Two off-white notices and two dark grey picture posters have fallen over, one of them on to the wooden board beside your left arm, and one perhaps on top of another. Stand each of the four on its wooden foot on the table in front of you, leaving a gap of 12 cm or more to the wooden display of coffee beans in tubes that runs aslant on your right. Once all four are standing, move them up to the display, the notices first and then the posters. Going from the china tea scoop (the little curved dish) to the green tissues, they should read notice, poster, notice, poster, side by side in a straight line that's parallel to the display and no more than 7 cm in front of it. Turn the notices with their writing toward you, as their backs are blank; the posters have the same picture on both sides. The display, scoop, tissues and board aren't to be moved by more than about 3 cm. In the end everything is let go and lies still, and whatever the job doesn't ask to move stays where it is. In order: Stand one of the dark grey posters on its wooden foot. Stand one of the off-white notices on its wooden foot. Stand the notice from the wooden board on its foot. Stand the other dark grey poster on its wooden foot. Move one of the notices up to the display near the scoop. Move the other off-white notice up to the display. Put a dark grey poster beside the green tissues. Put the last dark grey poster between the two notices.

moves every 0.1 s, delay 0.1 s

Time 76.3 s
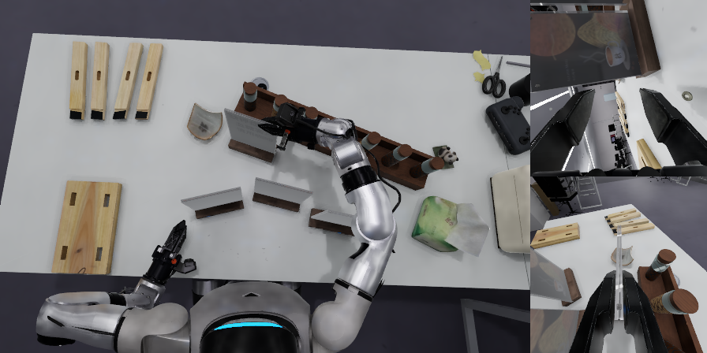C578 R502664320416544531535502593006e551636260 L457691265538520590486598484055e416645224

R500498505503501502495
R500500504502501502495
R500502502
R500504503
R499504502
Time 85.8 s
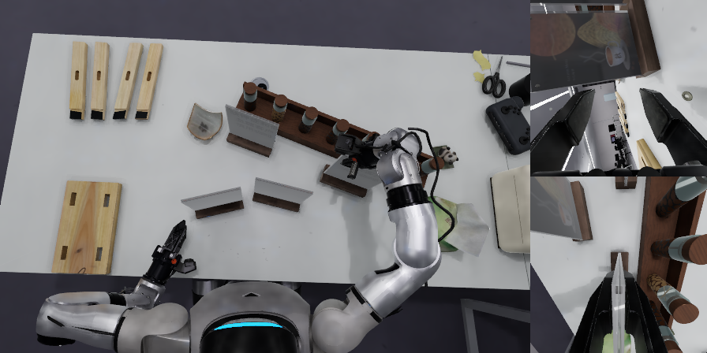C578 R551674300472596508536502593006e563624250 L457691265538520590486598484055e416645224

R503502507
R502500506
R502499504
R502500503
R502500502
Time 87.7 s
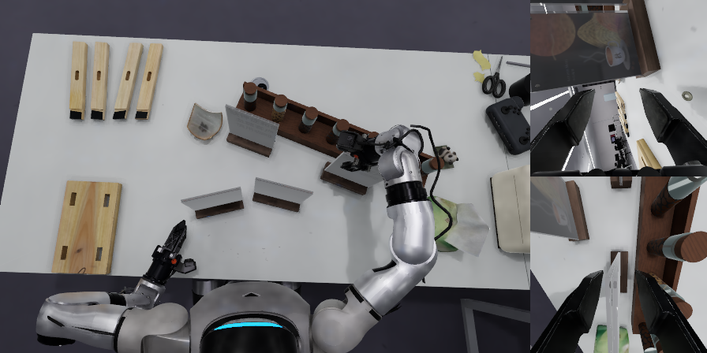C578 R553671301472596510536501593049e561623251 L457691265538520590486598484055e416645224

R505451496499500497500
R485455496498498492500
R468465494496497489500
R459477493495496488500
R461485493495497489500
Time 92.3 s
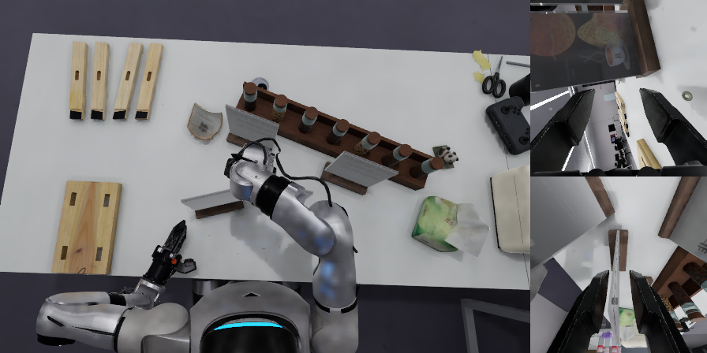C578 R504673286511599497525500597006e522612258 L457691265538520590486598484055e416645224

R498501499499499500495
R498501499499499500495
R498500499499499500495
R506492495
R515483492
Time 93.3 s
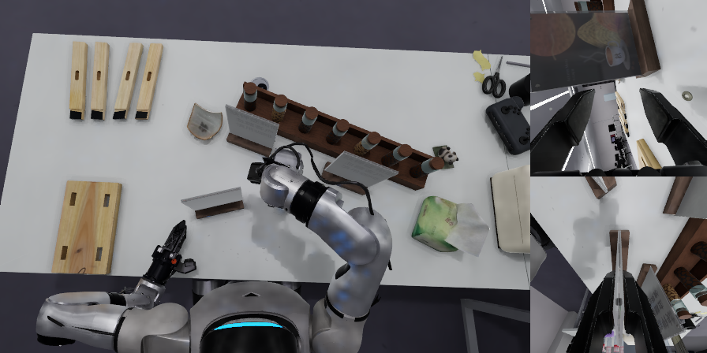C578 R519668281509600496527501596006e537606254 L457691265538520590486598484056e416645224

R539499486500501499495
R525499491
R525499492501500498495e521502490
R529499491501500498495e525503487
R538498489501502499495
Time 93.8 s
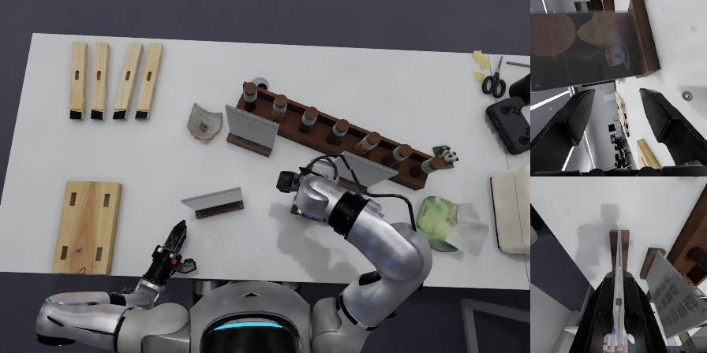C578 R533668277508600496531502595006e549605248 L457691265538520590486598484056e416645224

R525500492
R525499493500500498495
R529499492501500498495
R539498489501502498495
R526500492
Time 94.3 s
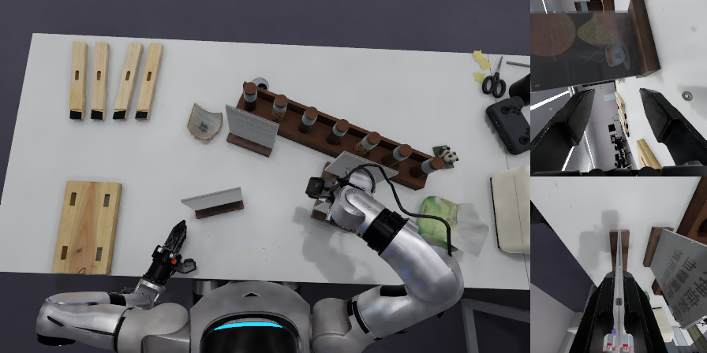C578 R547667272507600496536501593006e560606240 L457691265538520590486598484056e416645224

R526500492
R530499491500499498495
R537499490
R539500489499500497495e521521476
R541500489499499497495e519525477
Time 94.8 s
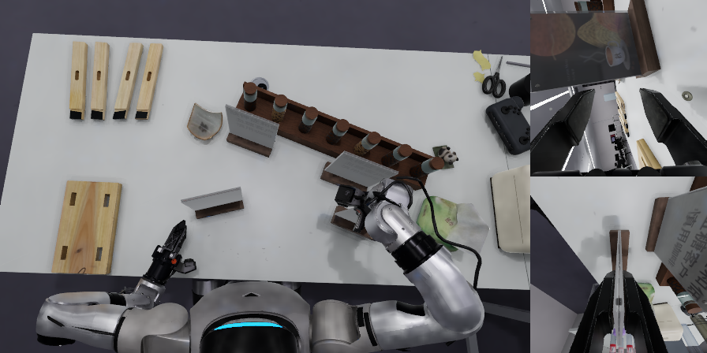C578 R560668268506600495538502592006e568611230 L457691265538520590486598484056e416645224

R530497495501499497495
R531494506503497496495
R534496509500497496495
R533497509501498497495
R528497517501498498495
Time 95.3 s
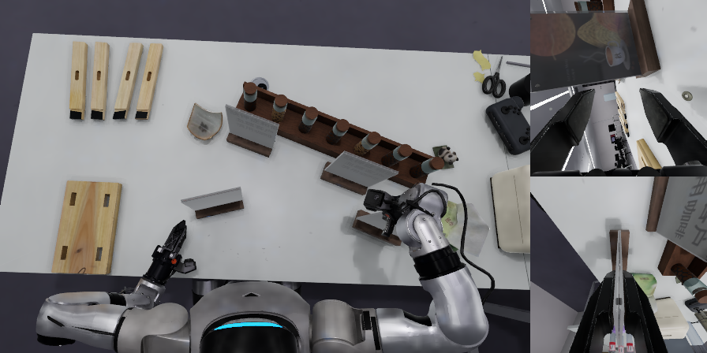C578 R575668267508600495539502592006e572617227 L457691265538520590486598484056e416645224

R524498525
R520498533
R513497535503498500495e490500531
R508497534504498501495e491504529
R505496532505498501495
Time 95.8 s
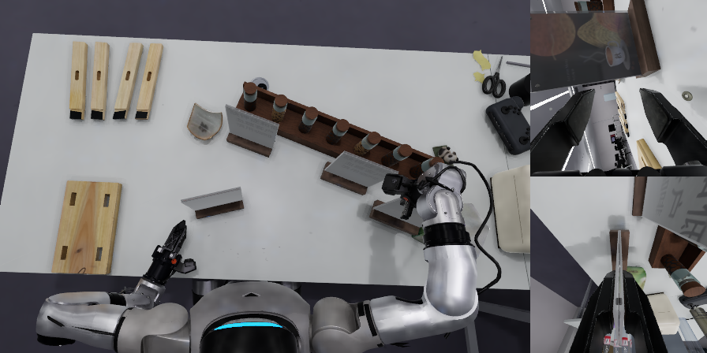C578 R585670276510599492539504592006e569616235 L457691265538520590486598484056e416645224

R501494524504498501495
R501498518503499501495
R501501515
R500501514
R500501513
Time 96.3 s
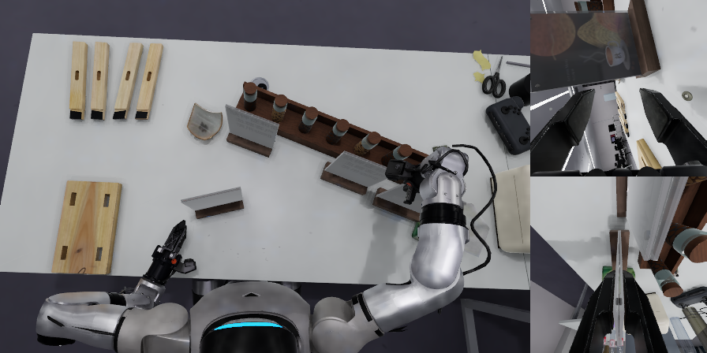C578 R587670283511599494537502593006e566618242 L457691265538520590486598484056e416645224

R500502511
R500504510
R499502509
R499502508
R499503509
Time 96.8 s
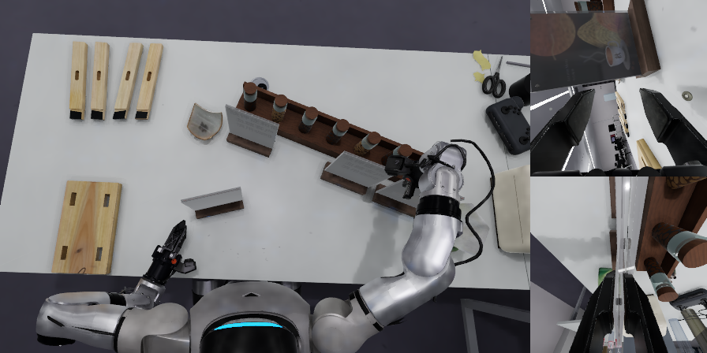C578 R587672286511599494537502593006e565620246 L457691265538520590486598484056e416645224

R499504508
R499501506
R498499505
R498499503
R498499503
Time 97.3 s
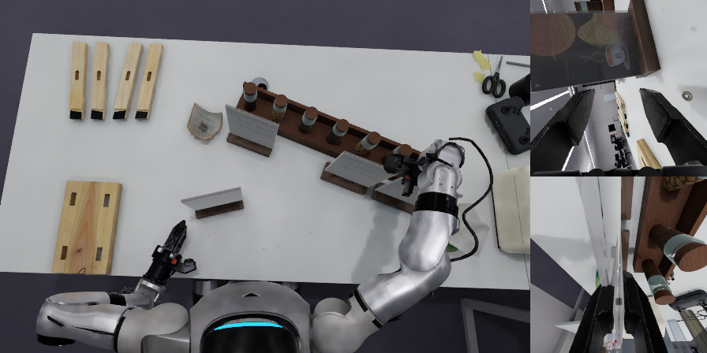C578 R587673287510599494537501593006e564621247 L457691265538520590486598484056e416645224

R498499503
R498499503
R499499502
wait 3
R500502500
R500504500
R500504500500500500525
R499503499499500500525
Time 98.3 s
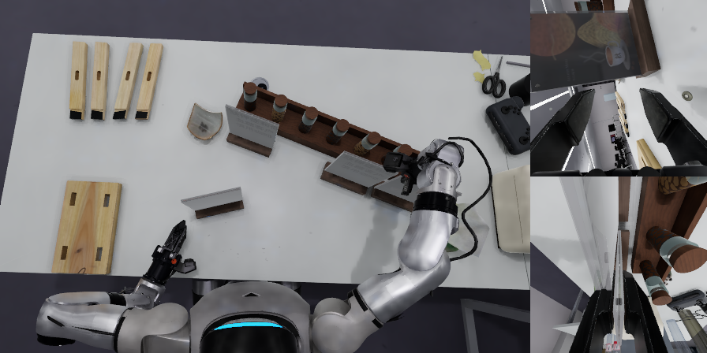C578 R587673288510599496537500593019e564621247 L457691265538520590486598484056e416645224

R499503498499500501519
R499503498
R499503498
R500502498
hold
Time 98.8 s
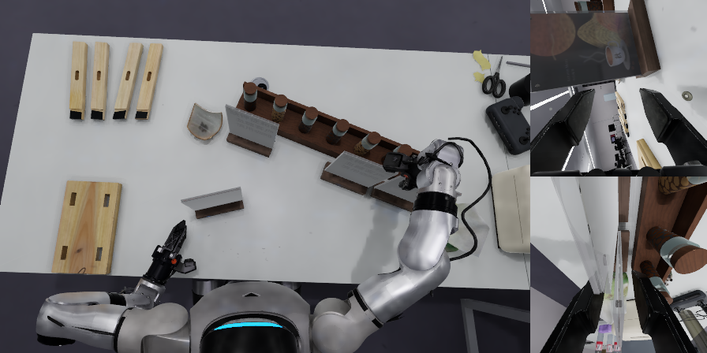C578 R587674288510599496537500593029e564621247 L457691265538520590486598484056e416645224

R499488500500500500521
R498475501500500500521
R495464502500500499512
R493461502
R481468503500499500500
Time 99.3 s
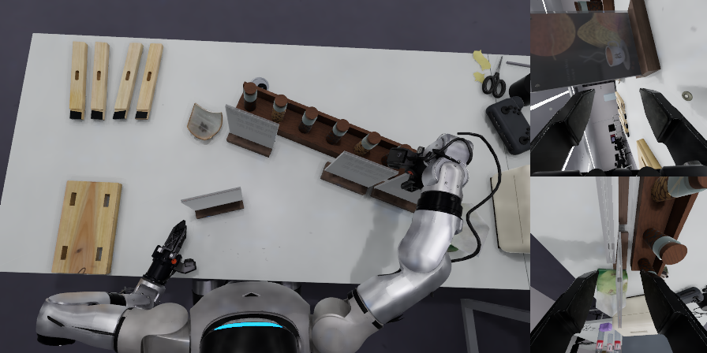C578 R585664289509600497537500593050e563618247 L457691265538520590486598484056e416645224

R472477504500498502500
R464484503500497503500
R462488501500495505500
R458490500501493507500
R456491499501492509500
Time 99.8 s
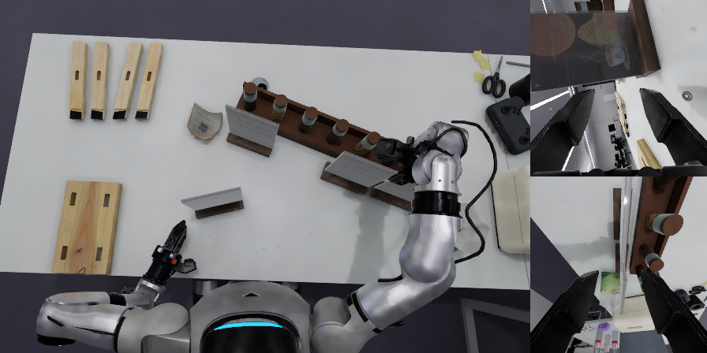C578 R571655290504600499532500595050e561612245 L457691265538520590486598484056e416645224

R455492499502491510500
R454492499502490510500
R454492499503490511500e494488495
R454492499503490511500e493488496
R454495497502491511500
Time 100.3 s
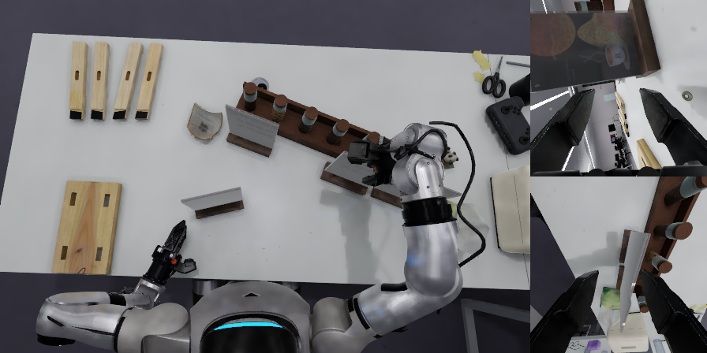C578 R552651290488599503519499598050e560608243 L457691265538520590486598484056e416645224

R455498496501491510500
R454497496501491510500
R452496496501490511500
R452497496501491511500
R452498495501491511500
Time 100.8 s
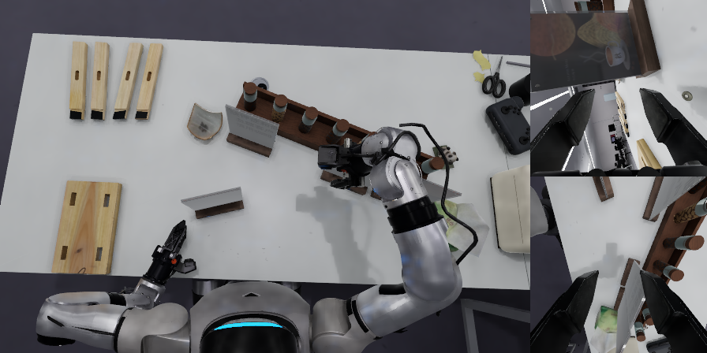C578 R532650288471596501506501600050e557606243 L457691265538520590486598484056e416645224

R453500494500491511500
R454501494499491511500
R453501494499491511500
R453501494500492511500
R453501493500492511500
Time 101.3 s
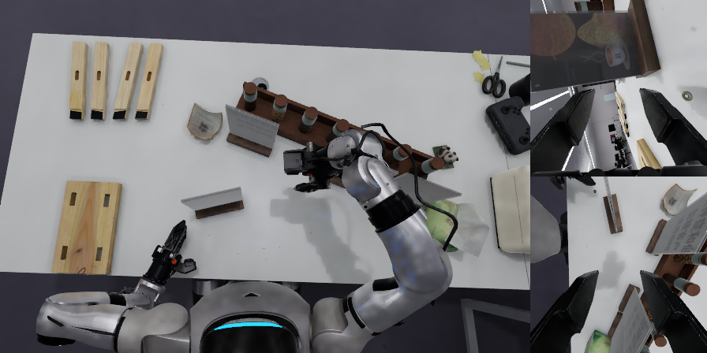C578 R515651286458591496496502600050e553606246 L457691265538520590486598484056e416645224

R454501492500492511500
R455501493500492511500
R459501493500492510500
R468500495500493508500
R475501496500495507500
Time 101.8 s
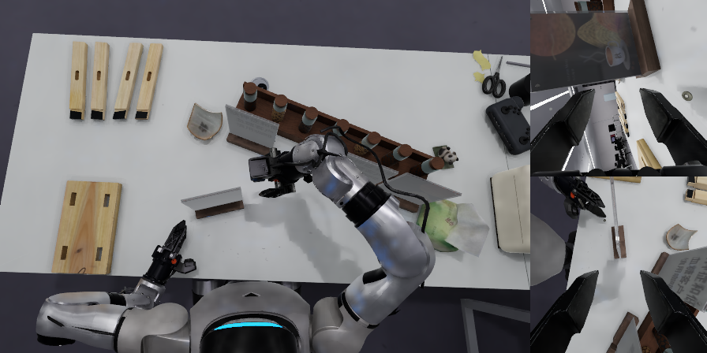C578 R498653283448585490485503599050e549607251 L457691265538520590486598484056e416645224

R479502497501496506500
R481502497501497506500
R483502496501496505500
R486501496500496504500
R487501496500497503500
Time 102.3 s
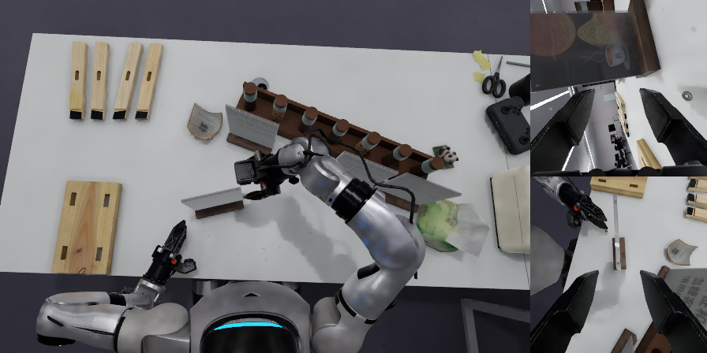C578 R491656282443581487481502598050e547609253 L457691265538520590486598484056e416645224

R488500497500498503500
R489500498500498504500e500506505
R489500497500497504500e500507505
R492498499501498503500
R495497500
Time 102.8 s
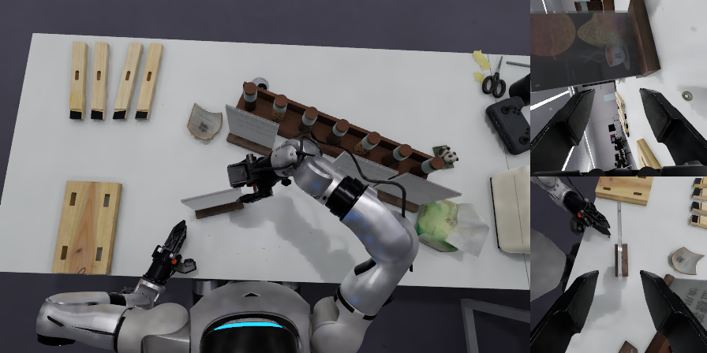C578 R488657281440579485479503598050e546611255 L457691265538520590486598484056e416645224

R497497500
R497498500
R498498500
R498498500
R499498500
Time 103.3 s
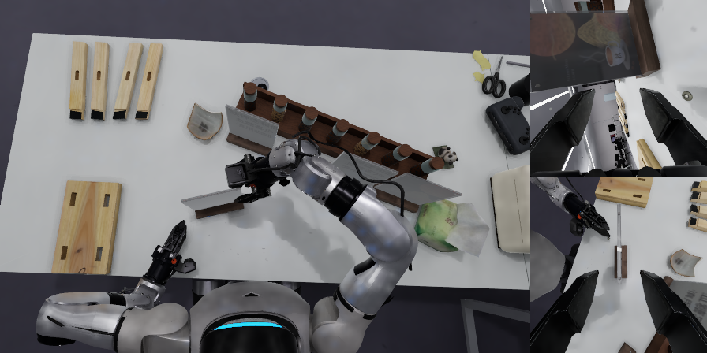C578 R487657281440578485479502598050e546611255 L457691265538520590486598484056e416645224

hold
hold
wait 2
R494506499
R488512498501499500500
R483517497501499500487
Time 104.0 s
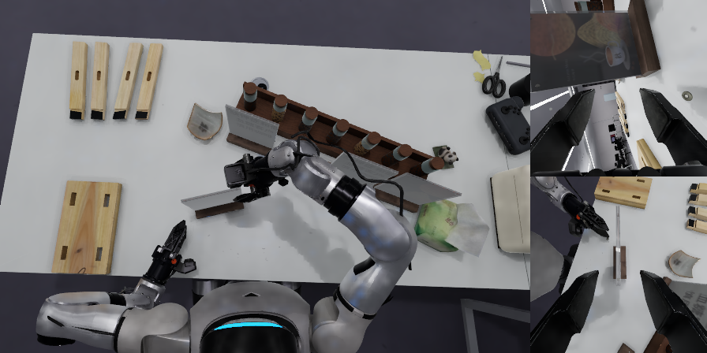C578 R485658281440579486479501598050e545612256 L457691265538520590486598484056e416645224

R481518496501499500487
R483516496500499500492
R486513495
R490510496
R492507497
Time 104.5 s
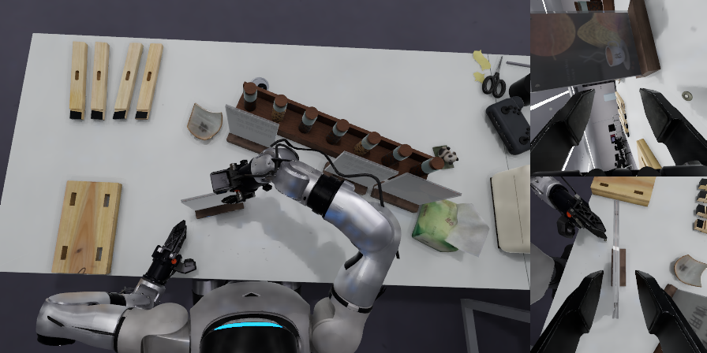C578 R479665280441579487478500598038e541614258 L457691265538520590486598484056e416645224

R494504497500500501462
R496502497500499501462
R498500497499499501476
R499500498499499501495
R499500498499500501495
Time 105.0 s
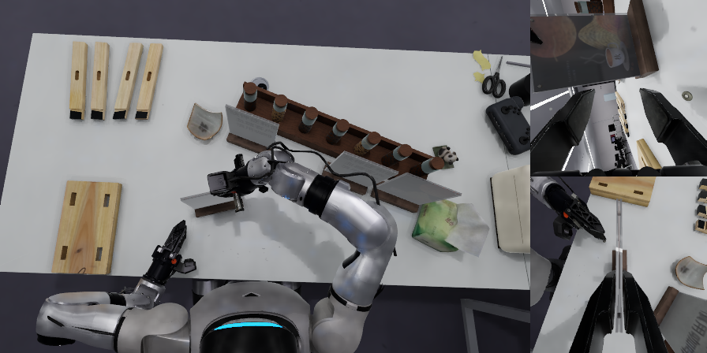C578 R478666280440579487478500598006e542615259 L457691265538520590486598484056e416645224

R499500499500500501495
R508492500
R517484500
R530484502500506500495
R536488502501511499495
R534495501500512499495
